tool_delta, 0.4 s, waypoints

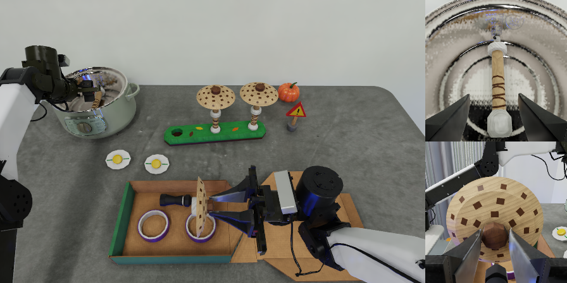R 5 421 201, -100 1 0, 0 2 100, 26. L -400 472 591, -5 71 70, 100 -2 9, 47. Camera 605, 0 76 65, 100 0 0

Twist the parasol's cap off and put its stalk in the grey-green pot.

R500500500500500500474 L499487502506500499501
